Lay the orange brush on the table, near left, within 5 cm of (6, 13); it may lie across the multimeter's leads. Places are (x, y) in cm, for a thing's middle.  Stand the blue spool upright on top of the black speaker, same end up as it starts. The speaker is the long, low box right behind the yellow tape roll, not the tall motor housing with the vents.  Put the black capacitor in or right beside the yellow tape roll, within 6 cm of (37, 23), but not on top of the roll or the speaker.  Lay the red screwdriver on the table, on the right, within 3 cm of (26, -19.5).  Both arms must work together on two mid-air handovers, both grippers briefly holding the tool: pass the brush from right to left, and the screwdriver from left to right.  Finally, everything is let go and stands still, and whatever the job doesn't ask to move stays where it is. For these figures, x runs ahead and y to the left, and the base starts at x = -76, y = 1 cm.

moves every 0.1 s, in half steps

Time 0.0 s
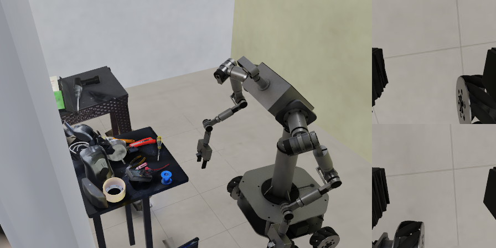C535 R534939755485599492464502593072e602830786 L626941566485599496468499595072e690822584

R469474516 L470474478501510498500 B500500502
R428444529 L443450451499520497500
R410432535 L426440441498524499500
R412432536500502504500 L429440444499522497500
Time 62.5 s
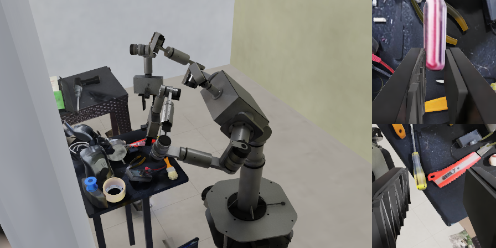C535 R460757649498598481401500510040e460711727 L459784613473596497490501600013e483736550

L500496500500534500490
L502496500502534500490
L502496502502534498490
L500496500500534498490
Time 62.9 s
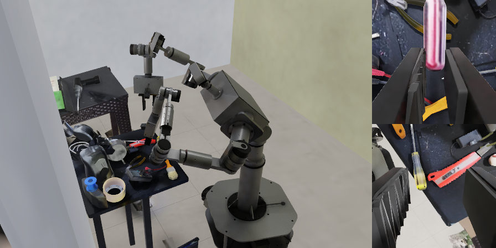C535 R460757649498598481401500510040e460711727 L459782613474596505521501598013e483738546

L500496500500534500490
L502496502500534500490
L502496502500534500490
L502496500500534500490
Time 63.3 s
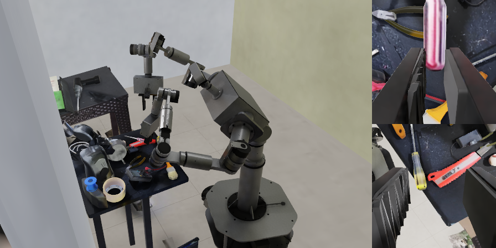C535 R460757649498598481401500510040e460711727 L460781613476596511546501589013e483739543

L502496500500532500490
L500496502502532500490
L500496502502534500490
L502496500500534500490
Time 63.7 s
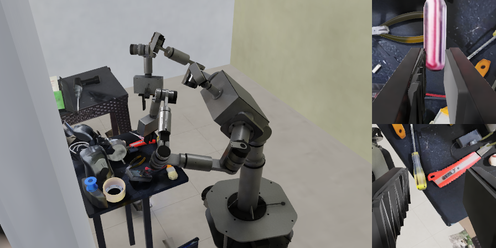C535 R460757649498598481401500510040e460711727 L460780614480596517567501574013e483741540

L502496500500534500490
L502496502500534498490
L502496502500534498490
L502496500500534500490
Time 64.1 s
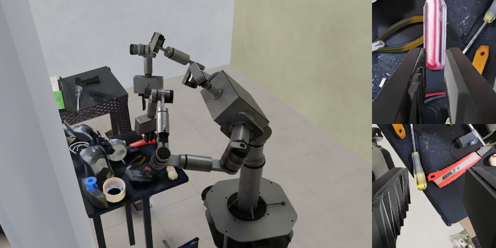C535 R460757649498598481401500510040e460711727 L460779614485597521585501553013e483743539

L502496500500534500490
L502496502500534500490
L502496502500534500490
L502496500500534500490
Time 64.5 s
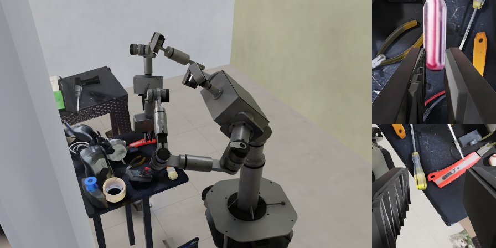C535 R460757649498598481401500510040e460711727 L460778614491597524596501529013e482744540

L502496500500534498490
L502496502500532498490
L502496502500532500490
L502496502500534500490
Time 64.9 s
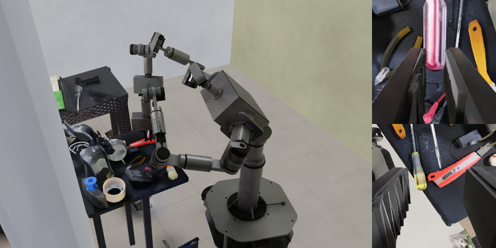C535 R460757649498598481401500510040e460711727 L461777615498597525600501503013e482744541

L502496502500534500490
L502498500500520500490
hold
hold
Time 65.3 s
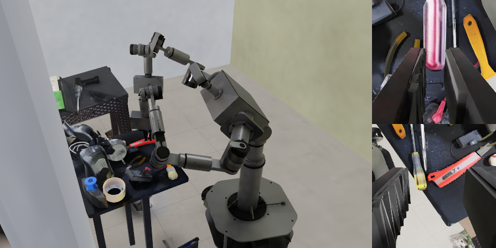C535 R460757649498598481401500510040e460712728 L461777615501597525600501491013e482744543

hold
R496504497498500500500e495504505
R493508495491500502500e488506518
R489512494487502506500e481510535
R487516495482502507500e477512546
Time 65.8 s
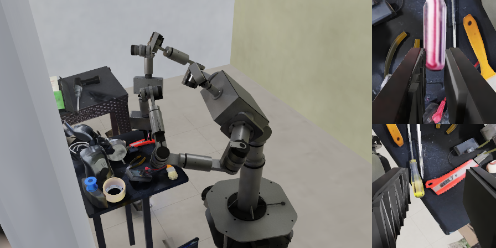C535 R459758648496597476401499510040e458712731 L461777615501597525600501491013e482744543

R489520494476502506500e474516560
R496524497475502503500e474520568
R506524501473500503500e476524571
R514522503473498501500e480526569
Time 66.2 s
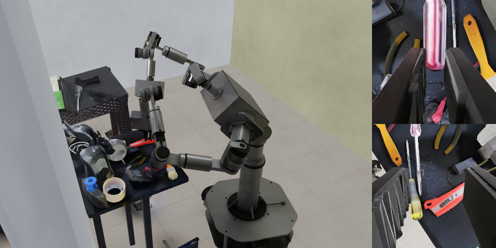C535 R459763646493589455401498511040e453717746 L461777615501597525600501491013e482744542

R521522506478498498500e485524564
R525518509480498498500e489522555
R523514509484498497500e493518544
R515508507492498498500e497510526
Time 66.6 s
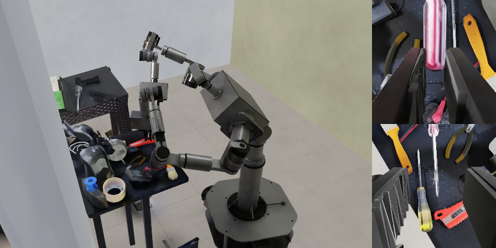C535 R464766648495583444400501510040e451721756 L461777615501597525600501491013e482744543

R505504505e498504510
hold
hold
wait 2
R498524481500498500500e493514486
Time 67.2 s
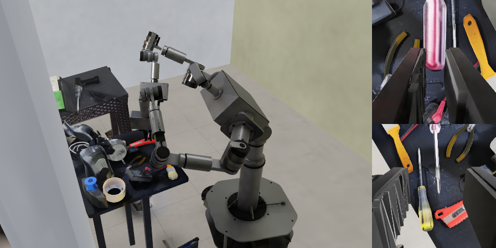C535 R464767647495582443400500509040e450722756 L461777615501597525600501491013e482744543

R493566452500492500500e479538459
R496578448500490498500e478544455
R501544476e488524477
R501512496
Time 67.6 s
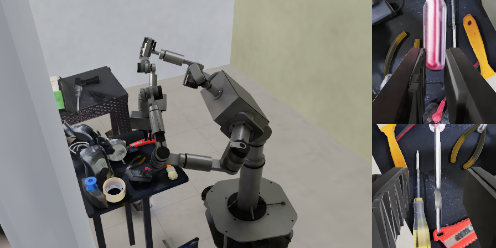C535 R463778640498582443400501505040e447728750 L461777614501597525600501491013e482744542

hold
hold
hold
R500502500500500500460
R500502500500500500460
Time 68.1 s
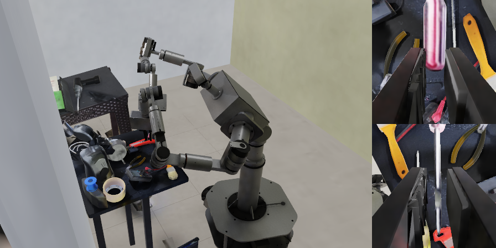C535 R463778640498582443400501505009e447728750 L461777614501597525600501491013e482744542

R500500500500500500486
hold
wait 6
L498500500500498500525
L500500500500500500525
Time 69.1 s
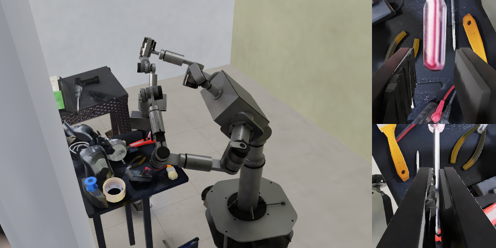C535 R463778640498582443400501505003e447728750 L461777614502597525600501492033e482744542

L500500500500502500510
hold
hold
hold
L499470484
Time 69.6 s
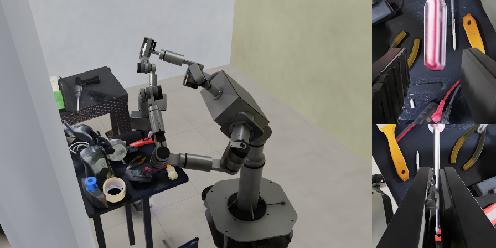C535 R463778640498582443400501505003e447728750 L461777614502597525600501491038e482744542

L500436469
L503422464
L507424463
L504456480
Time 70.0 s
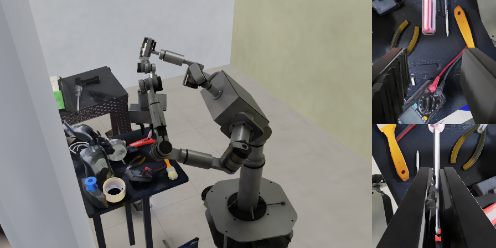C535 R463778640498582443400501505003e447728750 L462762607502597525600500491038e484735541

L501488496
hold
hold
R498504502502502500497e500502500
R494512509504508499497e498504500
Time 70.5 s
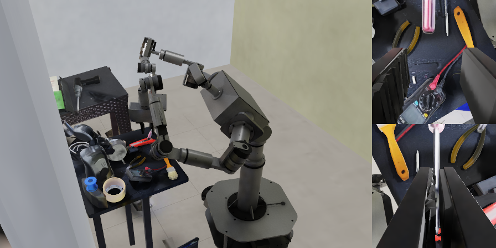C535 R463778640497583444400501506003e447728750 L462761606501597525600501491038e485734541

R488524518507514497497e496510499
R481536525509520498497e494518499
R476542530511528498497e492522498
R470544537511534498497e491524496
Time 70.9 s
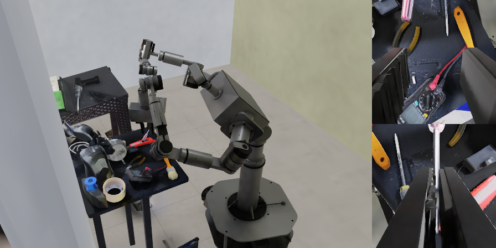C535 R458786646489587451403502525003e446731750 L462761606502597525600501491038e485734541

R464544540511538498497e490526498
R459544543508542500497e490528498
R457542544506546501497e490530498
R455536544504548503497e492532498
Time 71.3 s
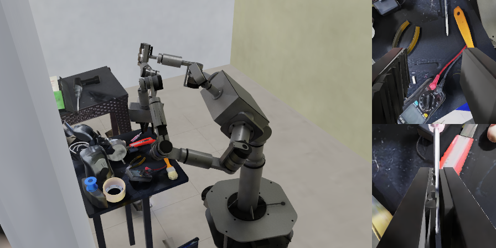C535 R449795656474589463417499556003e444737749 L462761606502597525600501491038e485734541

R455530542499548504497e492532498
R455524542497546505497e494530501
R457518540495544507497e494528501
R462514535493542507498e494526499
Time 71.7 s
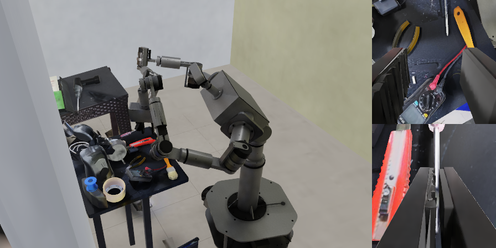C535 R439799665458586472442498581003e442743749 L462761606502597525600501491038e485734541

R467510530493536507498e496522499
R475506524493528505497e496518499
R482504517493520505497e498514500
R490502510497512504497e498508500
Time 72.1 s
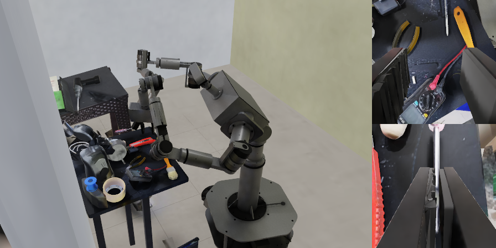C535 R434800670450583477459500591003e442746749 L462761606502597525600501491038e485734541

R497502505e500502498
R500500500
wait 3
R491508496
R481514494
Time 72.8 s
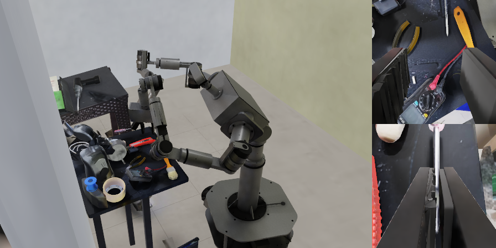C535 R433801669449583478460500591003e442747749 L462761606502597525600501491038e485734541

R477516493
R485510495
R485510495
R479512492
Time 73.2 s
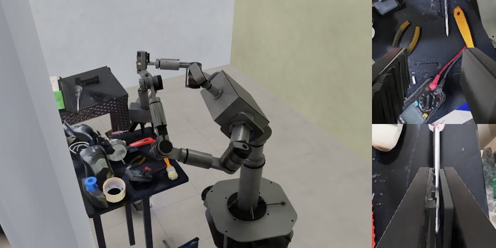C535 R429803668449583478460500591003e442749750 L462761606502597525600501491038e485734541

R477516493e501496504
R484512497e501492504
R484508497
R479512492
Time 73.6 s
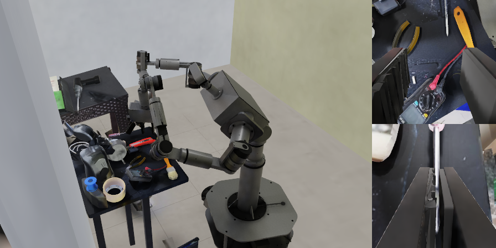C535 R425806667449583478460500592003e442749750 L462761606502597525600501491038e485734541

R477514491
R487512495
R489514496
R485518495
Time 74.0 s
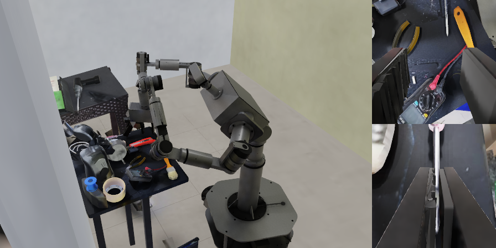C535 R421809665449583478460500592003e441750750 L462761606502597525600501491038e485734541

R488514498
R494516499
R496522499
R500514500500500500523
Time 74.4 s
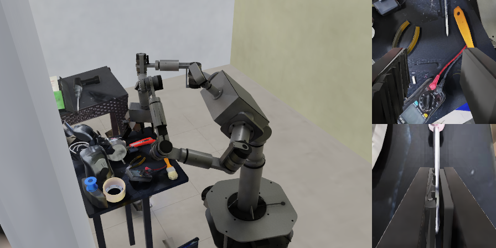C535 R420812665449583478460500591010e441752750 L462761606502597525600501491038e485734541

R500504500500500500523
R500500500500500500508
hold
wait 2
R509472506
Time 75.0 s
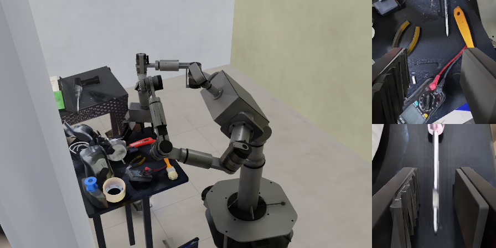C535 R420813665449583478460500592026e441752750 L462761606502597525600501491038e485734541

R516444511
R517432526498500500506
R518434540498500500506
R518436555500500500511
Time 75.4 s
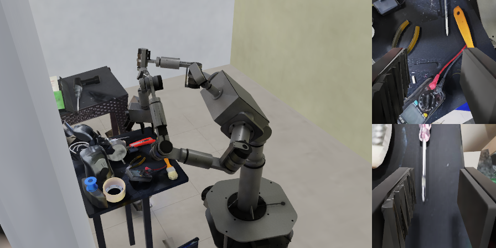C535 R424801671449583478460500592031e442746754 L462761606502597525600501491038e485734541

R518438563500500500510
R517438567498500502512
R517438569498500502509e522460566
R517438569500502500511e524460564
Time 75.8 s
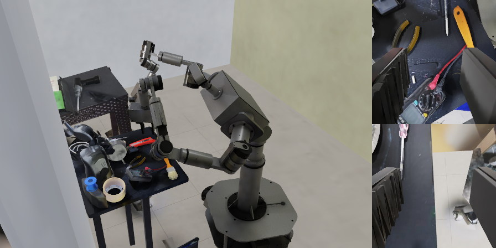C535 R429786686450583477460501592053e445739768 L462761606502597525600501491038e485734541

R517436569500502502509
R509464536
R500490508
hold
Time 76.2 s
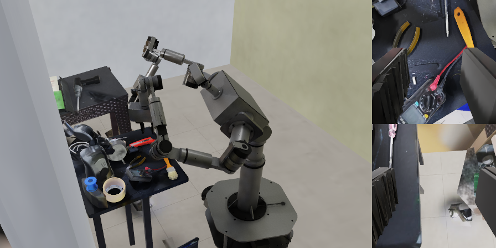C535 R431780694449583478461501592059e448736775 L462761607502597525600501491038e484734541

hold
hold
L498502502500496498500e500502502
L495506505498490498500e499502506
L492512511497484495500e498502510
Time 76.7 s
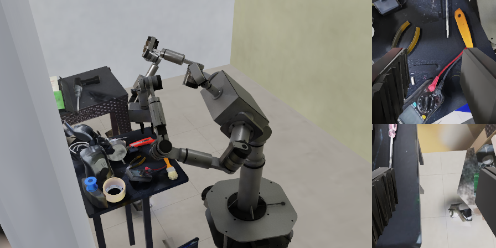C535 R431780694449583478460501592059e448736775 L462762608502597525600499496038e484734542

L488516518497478493500e497502518
L485522524496470491500e496502522
L483526525494462489500e497504528
L480530529494456491500e496506532
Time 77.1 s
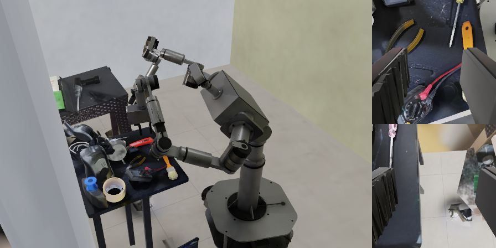C535 R431780694449583478460501592059e448736775 L458766613503597522597492522038e483735548

L477536532492454490500e495506536
L475540532492450490500e496506540
L475542534492444490500e498508540
L475544534489444492500e499508545
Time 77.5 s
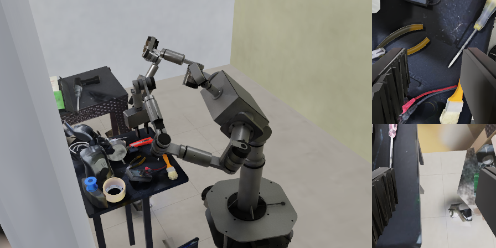C535 R431780694449583478460501592059e448736775 L452775620501599517580489559038e483736556

L473546531489442494500e501508547
L474548530489440494500e501510545
L476548530491442496500e503510547
L476546528490442500500e503512545
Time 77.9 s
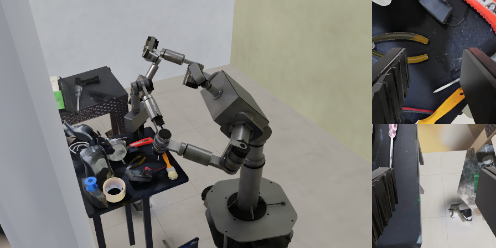C535 R431780694449583478460501592059e448736775 L447784626498599510545492589038e483738565

L475544524490444500500e505512546
L477542524491446502500e506512542
L480540520493448505500e507512538
L480536517495454505500e506512534
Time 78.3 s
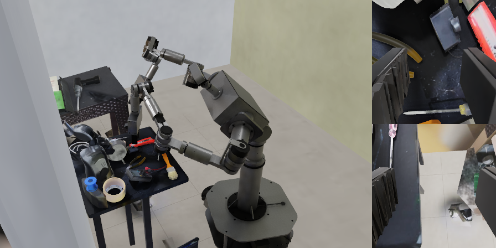C535 R431780694449583477460501592059e448736775 L441793631493600503505497600038e484740574

L483530515495458505500e508510534
L485526513495462505500e508510532
L487522512497468506500e507508526
L490518508497476506500e504508519
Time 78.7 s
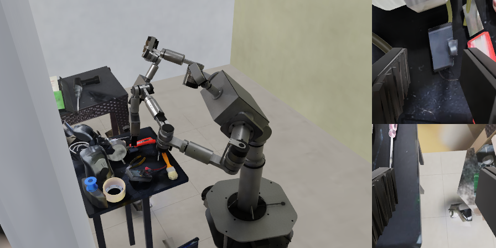C535 R431780694449583477460501592059e448736775 L438798633489599498478500598038e486742580

L493514505497484504500e503506515
L497508506500490502500e502502509
Le502500502
hold
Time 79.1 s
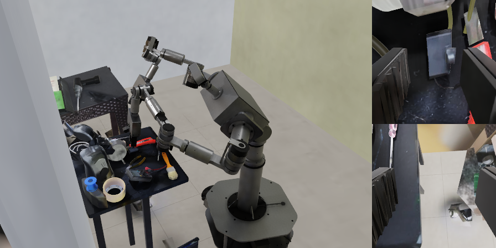C535 R431780694449583477460501592059e448736775 L437799634487599496472500596038e486743582

hold
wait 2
L500512502
L499524504500498500500
L499526504
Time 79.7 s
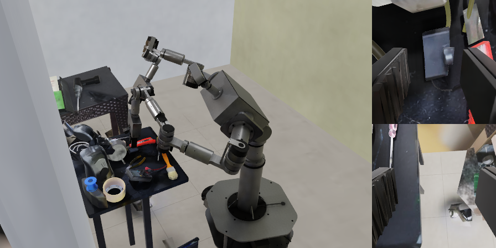C535 R431780694449583477460501592059e448736775 L437802635487599497472500596038e486744582

L499526504500498500500
L499526504500496500500
L500520502
L500520502
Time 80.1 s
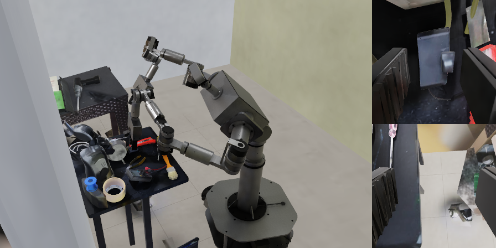C535 R431780694449583477460501592059e448736775 L437806635487599496470500595038e486747582

L500524502
L500526500
L500524498
L500514498500500498474
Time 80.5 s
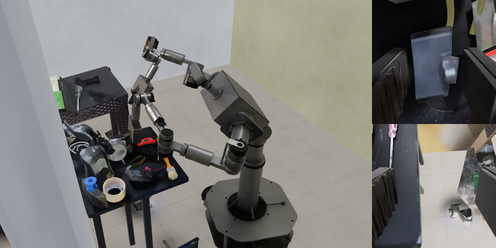C535 R431780694449583478460501592059e448736775 L437811635487599496470500595031e485749581

L500504500500500498474
L500500500500500500490
L502500500500500500489
L500500500500500500489
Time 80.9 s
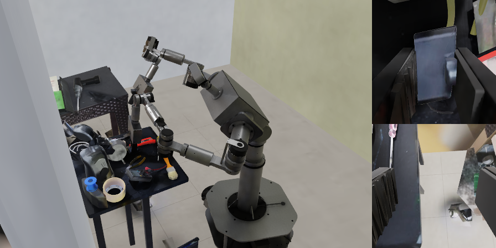C535 R431780694449583478460501592059e448736775 L437811635488599496470500595024e485749581

L500500500500500500489
L501470496500502500490
L499440494500506500490
L495424485502518500490
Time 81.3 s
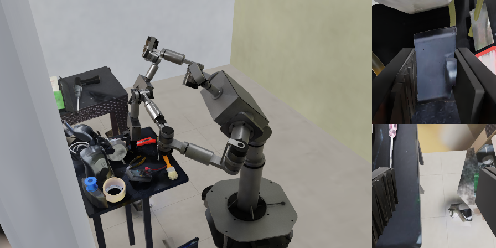C535 R431780694449583478460501592059e448736775 L437806634488599496471500596024e486746581

L495422475502526500490
L492422466502530500490
L493422464504534501490
L493422464504536501490
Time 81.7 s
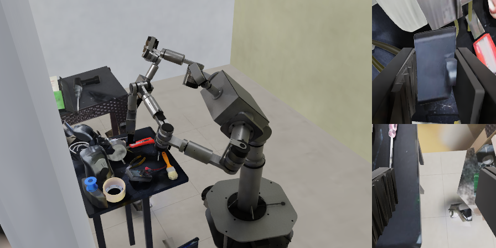C535 R431780694449583478460501592059e448736775 L436788627488599501499499600024e485738575

L493420464502536500490
L494454478502518500490
L497488495
hold
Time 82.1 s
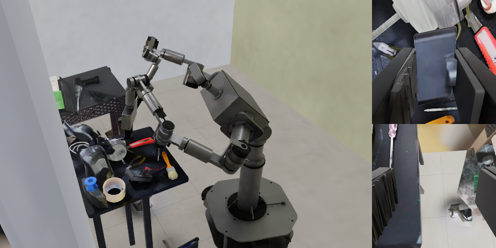C535 R431780694449583478460501592059e448736775 L435779623488599503511498599024e486733573

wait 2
L496500489e498500491
L483500460500506500490e492502468
L469500421500512498490e488504438
L459502384502514498490e487506412
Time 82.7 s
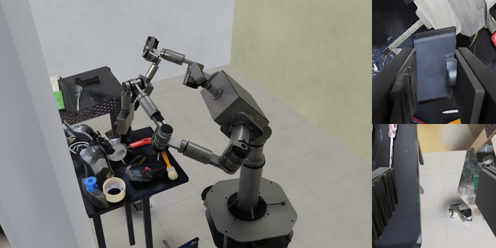C535 R431780694449583478460500592059e448736775 L431779612489599505518497598024e485734563

L458506359504516499490e489510388
L464512340504518499490e497514377
L476518332502520498490e506518375
L487524337505520497490e515522381
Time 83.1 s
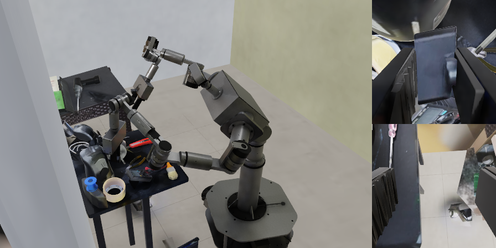C535 R431780694449583478460500592059e448736775 L424783579492599509533495594024e484737539

L499526351505516497490e523524390
L508526373504514499490e527522405
L511522404504512499490e524518427
L507514442502506498490e516512458
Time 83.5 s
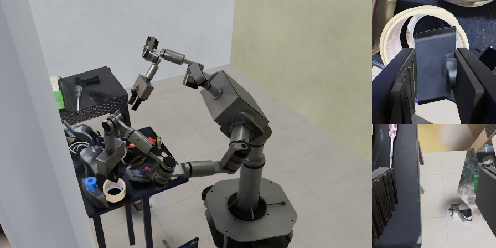C535 R431780693449583477460500592059e448736775 L426787554494599512542491590024e489741521

L504504478e505506485
hold
hold
hold
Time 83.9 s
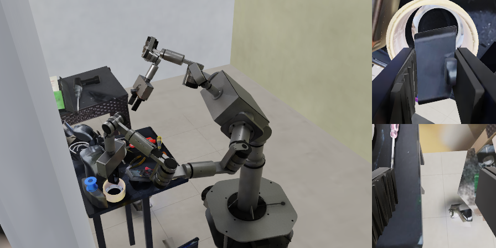C535 R430780693449583477460500592059e448736774 L426787553494599512542491590024e490741520

hold
L498512502
L497526504
L497530504
L500518502
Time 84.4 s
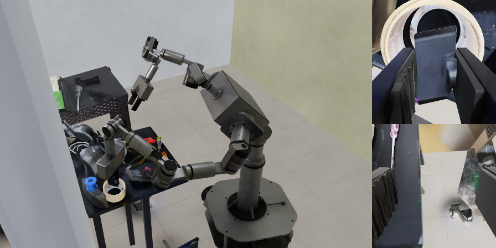C535 R430780693449583477460500592059e448736774 L426791553494599512543491590024e490743519

L500518502
L497524504
L497528504
L500518502
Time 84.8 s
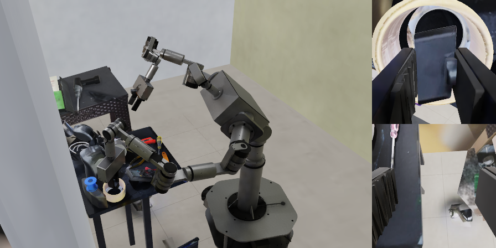C535 R430780693449583477460500592059e448736774 L425796554494599512543491590024e490746518

L500518502
L499524504
L499528504
L500518502
